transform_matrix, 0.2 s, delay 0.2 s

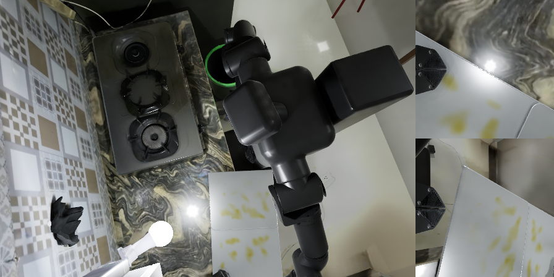R -15 45 45, 0 73 -68, 100 0 0, 0. L 295 505 26, 8 -33 -94, -97 -24 0, 0. Camera 256 168 1394, -7 -21 -97, -96 30 0
right matrix: 0.002 1.000 -0.002 -0.015 0.684 0.000 0.730 0.045 0.730 -0.003 -0.684 0.045; gripper: 0.000
left matrix: 0.228 -0.970 0.083 0.295 -0.911 -0.243 -0.334 0.505 0.344 0.000 -0.939 0.026; gripper: 0.000

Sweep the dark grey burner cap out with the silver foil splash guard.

right matrix: 0.003 1.000 -0.001 -0.015 0.683 -0.001 0.730 0.045 0.730 -0.003 -0.683 0.045
left matrix: 0.228 -0.970 0.084 0.296 -0.911 -0.243 -0.333 0.508 0.343 0.000 -0.939 0.021
